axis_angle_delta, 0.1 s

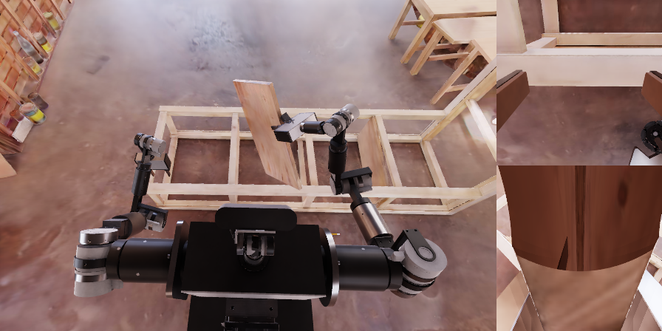R 545 -84 739, 53 52 -67, 67 -74 -5, 18. L 477 477 409, -4 0 -100, 1 -100 0, 74. Camera -108 8 1582, 48 2 -87, 3 -100 0

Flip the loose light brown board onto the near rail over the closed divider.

right position: 0.0 0.8 0.6; rotation: -0.48 -0.43 0.76 9.1; gripper: 0.0
